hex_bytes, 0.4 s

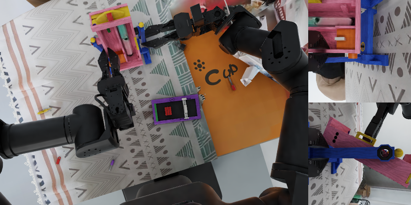R -28 735 221, -94 25 -25, -25 1 97, 20. L -146 668 158, -23 48 85, -97 0 -26, 7. Camera 808, 1 100 -1, 100 -1 0

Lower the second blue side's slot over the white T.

78A80581D800800800FFF800800800800800800FFF
